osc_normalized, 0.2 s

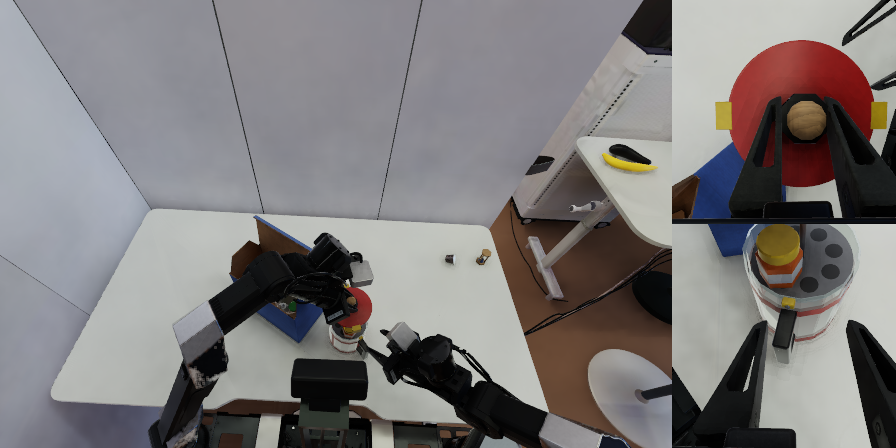R 193 -108 127, 56 65 -50, 75 -66 -1, 49. L 248 -41 206, 16 -58 -80, -96 -27 0, 28. Camera -45 -3 853, 62 1 -78, 5 -100 3

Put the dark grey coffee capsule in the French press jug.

[0.089, -0.092, -0.031, -0.008, -0.003, -0.095, -0.03, 0.000, 0.000, 0.000, 0.000, 0.000, 0.000, 1.00]
